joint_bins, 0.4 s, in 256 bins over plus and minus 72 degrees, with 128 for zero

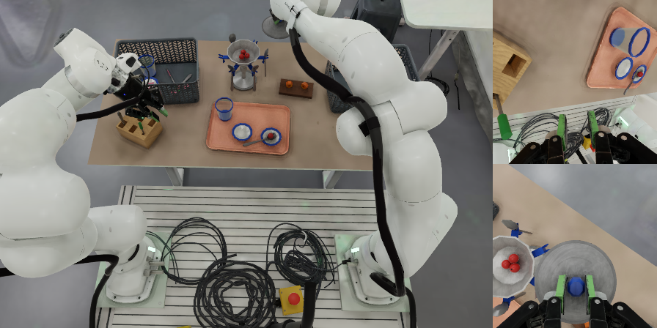R joints 46 30 -32 -76 26 126 -21, 733 -86 251, 36 24 -90, 55 -83 0, 20. L joints 8 -23 -6 -144 -34 110 1, 389 302 159, -7 -52 -85, 33 -82 47, 26. Camera -226 25 1047, 45 0 -89, 1 -100 1

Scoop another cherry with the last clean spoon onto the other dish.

128 128 128 128 128 128 128 1 141 131 127 139 149 122 83 80
